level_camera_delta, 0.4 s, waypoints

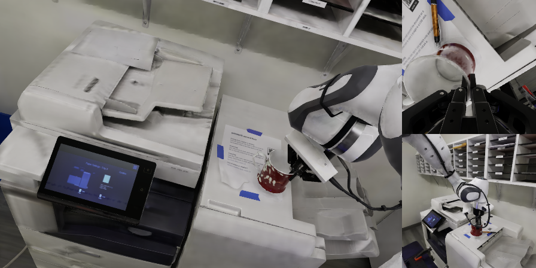R 399 629 523, -10 99 7, 59 11 -80, 7. Camera 727, 15 70 70, 98 -21 0

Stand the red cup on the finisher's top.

R502503449505500498493
